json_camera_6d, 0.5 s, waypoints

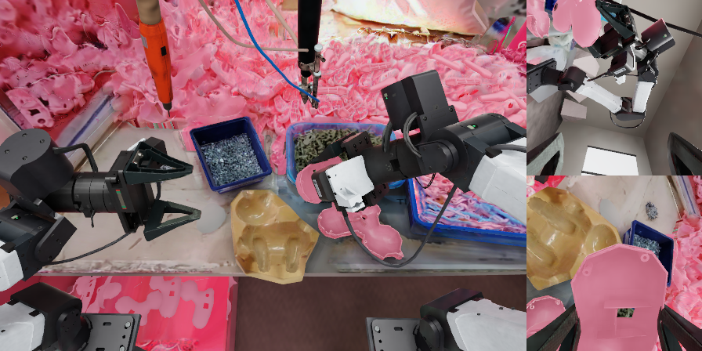R 101 6 559, -66 21 72, -40 -91 -10, 64. L -106 25 460, 100 1 -1, 0 -78 -63, 81. Camera 648, -1 -57 -82
{"right": {"position": [0.101, 0.006, 0.559], "rotation": [-0.635, 0.353, -0.688, -0.396, -0.913, -0.103], "gripper": 0.064}, "left": {"position": [-0.106, 0.025, 0.460], "rotation": [0.011, -0.631, 0.775, 0.003, -0.775, -0.631], "gripper": 0.081}}

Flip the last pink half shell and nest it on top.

{"right": {"position": [0.173, 0.018, 0.612], "rotation": [-0.926, 0.224, -0.302, -0.344, -0.831, 0.437], "gripper": 0.058}, "left": {"position": [-0.106, 0.025, 0.460], "rotation": [0.011, -0.631, 0.776, 0.003, -0.776, -0.631], "gripper": 0.082}}
